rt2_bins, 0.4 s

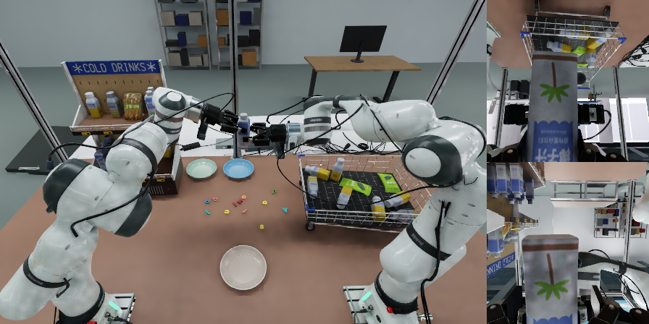R 472 -20 497, 0 100 1, -100 0 0, 80. L 477 -27 525, -5 -92 -39, 100 -6 2, 51. Camera -361 8 996, 79 -3 -61, -4 -100 0

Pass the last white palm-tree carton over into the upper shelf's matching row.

0 135 64 120 110 136 128 27 141 200 132 139 131 160 221
